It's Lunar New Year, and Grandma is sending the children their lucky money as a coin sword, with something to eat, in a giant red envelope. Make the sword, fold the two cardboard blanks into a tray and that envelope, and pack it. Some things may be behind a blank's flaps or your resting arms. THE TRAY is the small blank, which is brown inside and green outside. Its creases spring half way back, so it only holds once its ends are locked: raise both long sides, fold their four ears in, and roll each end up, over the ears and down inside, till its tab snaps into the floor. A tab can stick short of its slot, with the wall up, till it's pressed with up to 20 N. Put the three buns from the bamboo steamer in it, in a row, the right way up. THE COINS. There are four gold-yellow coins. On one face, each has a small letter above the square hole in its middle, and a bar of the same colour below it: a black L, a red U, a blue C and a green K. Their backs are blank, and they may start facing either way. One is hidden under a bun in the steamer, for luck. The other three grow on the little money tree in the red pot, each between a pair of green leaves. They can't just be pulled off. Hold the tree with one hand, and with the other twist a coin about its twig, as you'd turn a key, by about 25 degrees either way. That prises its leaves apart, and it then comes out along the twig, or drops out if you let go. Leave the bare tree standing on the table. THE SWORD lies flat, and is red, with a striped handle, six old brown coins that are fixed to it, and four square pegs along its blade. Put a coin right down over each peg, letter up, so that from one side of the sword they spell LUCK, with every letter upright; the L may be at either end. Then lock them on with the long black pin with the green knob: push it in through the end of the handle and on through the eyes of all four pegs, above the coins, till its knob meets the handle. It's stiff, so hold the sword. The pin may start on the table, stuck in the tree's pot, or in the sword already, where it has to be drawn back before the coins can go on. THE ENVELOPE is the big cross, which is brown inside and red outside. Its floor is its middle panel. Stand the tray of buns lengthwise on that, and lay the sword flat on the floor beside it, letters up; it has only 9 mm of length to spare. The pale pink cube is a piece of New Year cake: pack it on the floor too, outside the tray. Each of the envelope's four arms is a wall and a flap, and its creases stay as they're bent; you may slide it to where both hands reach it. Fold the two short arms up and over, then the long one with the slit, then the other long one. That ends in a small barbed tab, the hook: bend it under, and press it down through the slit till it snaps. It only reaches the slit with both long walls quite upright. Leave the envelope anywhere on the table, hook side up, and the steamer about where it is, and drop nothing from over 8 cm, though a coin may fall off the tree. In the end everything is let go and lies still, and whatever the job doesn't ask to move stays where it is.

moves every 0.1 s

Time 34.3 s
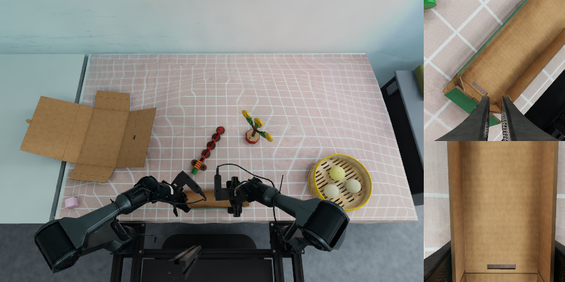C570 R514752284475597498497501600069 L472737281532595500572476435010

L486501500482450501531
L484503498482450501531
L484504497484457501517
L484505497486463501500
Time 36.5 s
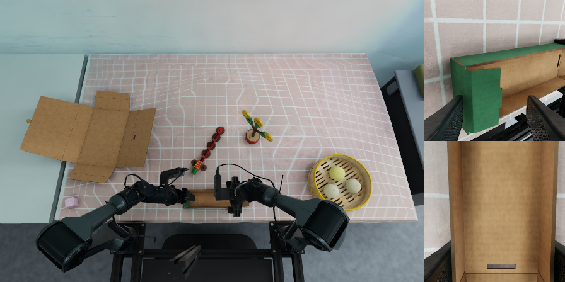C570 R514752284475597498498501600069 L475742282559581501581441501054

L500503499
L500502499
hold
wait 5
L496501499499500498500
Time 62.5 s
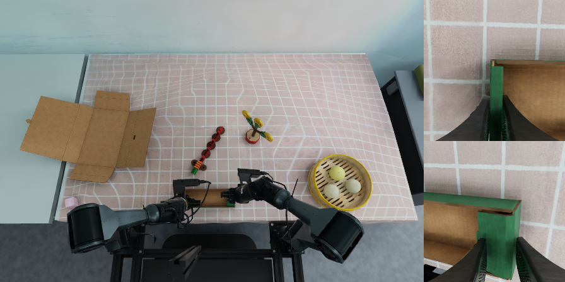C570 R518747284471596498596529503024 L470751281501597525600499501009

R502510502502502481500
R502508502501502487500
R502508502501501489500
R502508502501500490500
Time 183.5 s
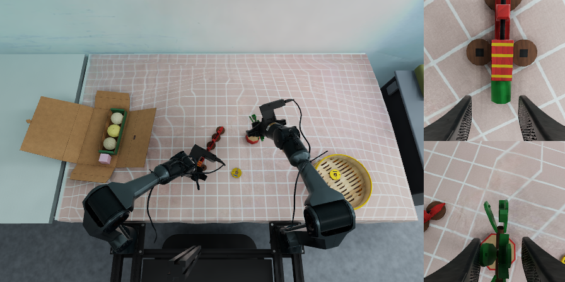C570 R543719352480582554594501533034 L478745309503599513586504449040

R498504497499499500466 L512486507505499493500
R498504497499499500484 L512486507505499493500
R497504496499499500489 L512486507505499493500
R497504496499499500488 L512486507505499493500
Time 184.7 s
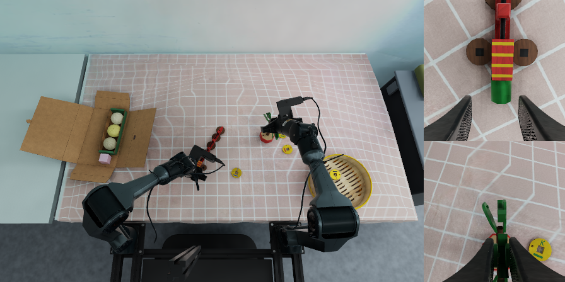C570 R556715352485584553597501526012 L478745309504599513586503449040

R537489504503510500490 L511487506504499493500
R539490504503511500490 L510489505503499494500
R536490504503511500490 L509490505503499495500
R539490505503512500490 L508490505503499495500
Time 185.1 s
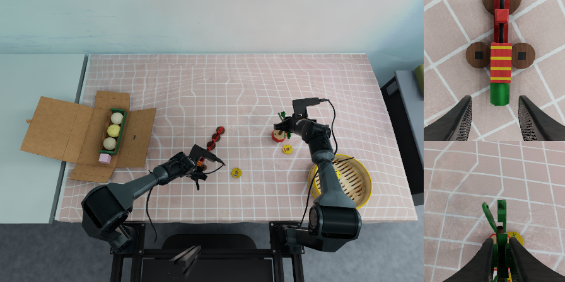C570 R571714353492583554599501512012 L478745309505599515586503449040

R541490506503513500490 L508490504503499495500
R538491506503513500490 L508490504503499495500
R539494506502513500490 L508491504503499495500
R541496506502514500490 L508490504503499495500
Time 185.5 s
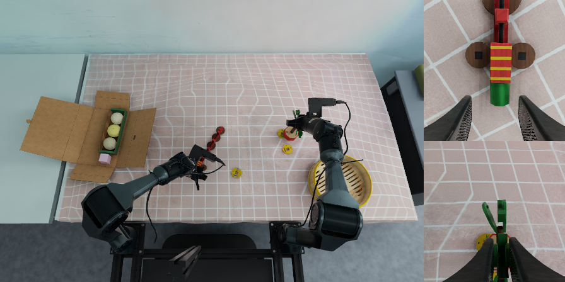C570 R584713354500583556600502497012 L478745309506599515586503449040

R540495506502514500490 L508490504503499495500
R541494506502514500490 L508490504503499495500
R542494507502514499490 L508490504503499495500
R539494506502513499490 L508490504503499495500
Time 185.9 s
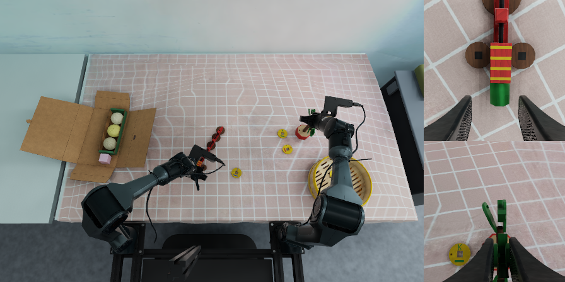C570 R597714355509583555598502482012 L478745309506599515586503449040

R540495505502513499490 L508490504503499495500
R542494506502513499490 L508490504502499495500
R540494505502511499490 L506492503502499496500
R541494505501510499490 L506493503502499497500
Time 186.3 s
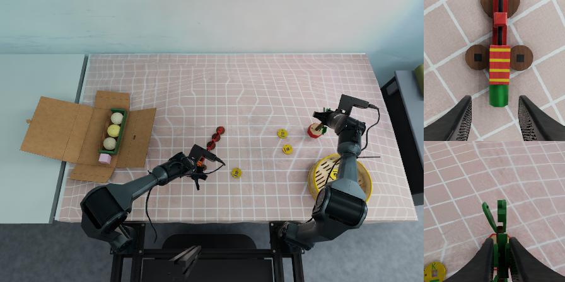C570 R611713356517583554595502468012 L479744310507599516586502449040

R542495504501510499490 L506493503502499497500
R539495504501509500490 L505494503501499497500
R539496504501507500490 L505494502501500497500
R537496504501505499490 L505494502502500497500
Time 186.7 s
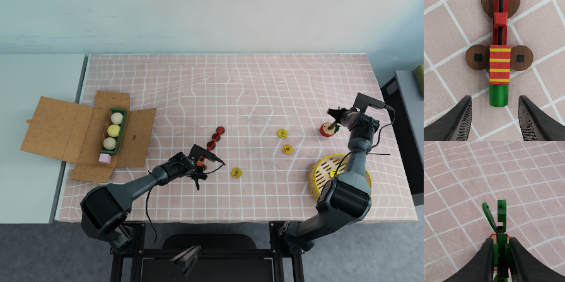C570 R625714357522583552591502459012 L479744310507599516586502450040

R533496503501504499490 L505494502502500497500
R524496503 L505494502502500497500
R516501503 L505494502501500497500
R510504503 L505494502501500497500
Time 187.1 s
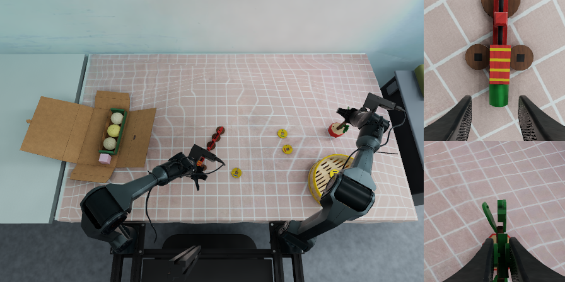C570 R633716357524583551590501456012 L479744310507598516586502450040

R508506503 L505494503502500497500
R508503504 L505494503502500497500
R506500503 L505494503501499497500
R504501503 L505494502501500497500
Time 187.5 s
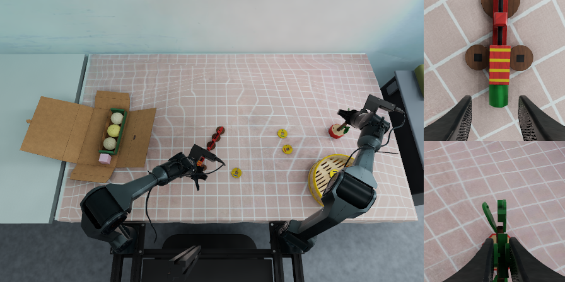C570 R635718358523583550590501456012 L479744310507598516586502450040

R502502502 L505494502501500497500
R501504502 L505494503501499497500
R500506501 L505494503501499497500
R500504501 L505494502501499497500
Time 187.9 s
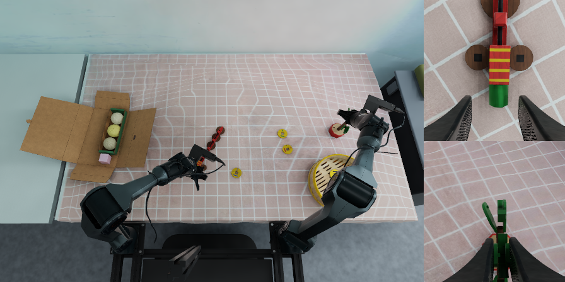C570 R635719358524582552590501456012 L479744310507598516586502450040

R499504500 L505494502501499497500
R499504499 L505494502501499497500
R499503499 L505494503501500497500
R499503499 L505494502501500497500
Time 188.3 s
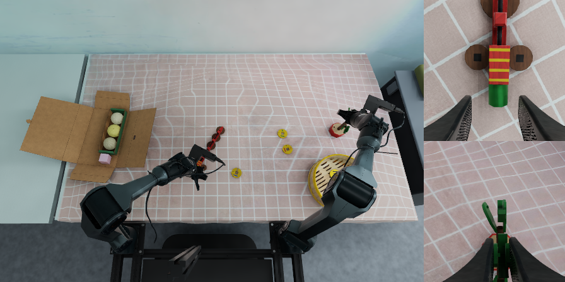C570 R635719359524582552590501456012 L479744309507598516586502450040

R499504499 L504494503
R499503499 L504494503
R499503499 L504495503
R499504499 L504495503
R499504499 L504495503
R499503499 L504495502
R499503499 L504495502
R499504499 L504495503
R499504499 L504495503
R499503499 L504495503
R499504499 L504495502
R499504499 L504495502
R499503499 L504495503
R499503499 L504495503
R499503499 L504495503
R499504499 L504495502
R499503499 L504495502
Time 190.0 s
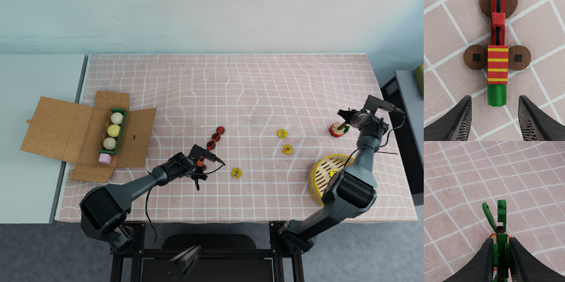C570 R635719359524582552590501456012 L479744309508598516586501449040

R499503499 L504496502
R499504499 L503496503
R499503499 L503496503
R499503499 L503496502
R499503499 L504502503
R499503499 L504508503
R499503499 L504512503
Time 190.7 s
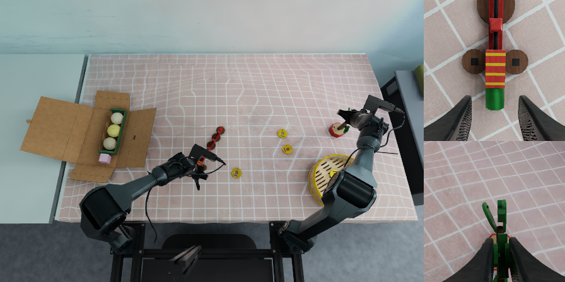C570 R635719359524582552590501456012 L480744310510598517586500449040

R499503499 L502518501
R499503499 L502520501
R499503499 L502520501
R499503499 L501514502
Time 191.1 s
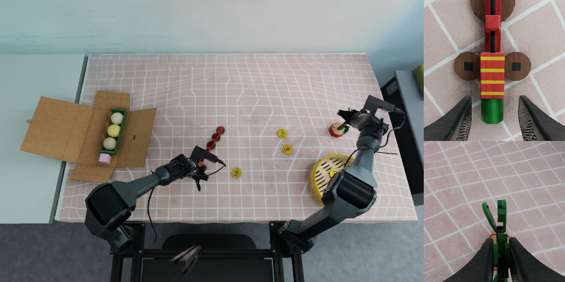C570 R635719359524582553590501456012 L481750310510598517586500449040

R499503499 L500508501
R499503499 L500504501
R499503499 L500503501
R499503499 L499503501500499501469
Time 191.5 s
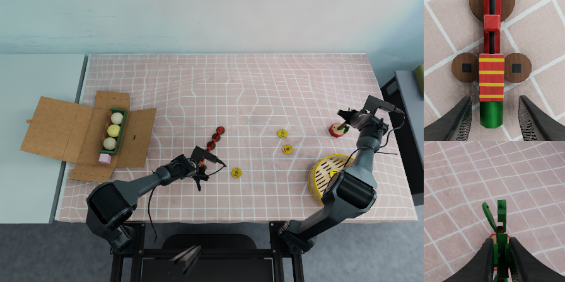C570 R635719358524581553590501456012 L481750310510598517586500449033

R499503499 L499503501500499501469
R499503499 L499503501500500501484
R499503499 L499503501500500501492
R499503500 L499503501500500501491
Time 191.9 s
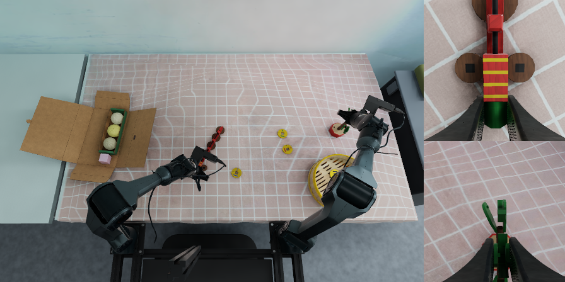C570 R635719358525581553590501456012 L481750310510598517586500449019

R499503499 L499503501500500501491
R499503499 L499503501
R499503500 L499503501
R499503500 L499503501
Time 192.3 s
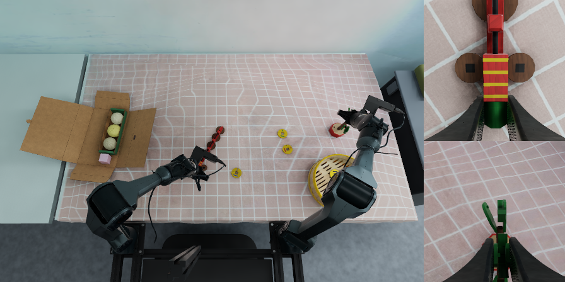C570 R635719358525581553590501456012 L481750310510598517586500449019

R499503499 L499503501
R499503499 L499495500
R499503500 L499486500
R499503500499500501538 L499475497
